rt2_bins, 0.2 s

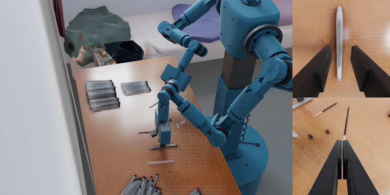R 385 7 68, 60 41 -68, 57 -82 1, 1. L 471 268 31, 0 0 -100, -6 -100 0, 27. Camera 841 1482 1533, -17 -70 -69, -97 24 0

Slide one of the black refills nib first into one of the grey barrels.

0 128 128 128 128 128 128 255 127 127 121 128 128 128 158
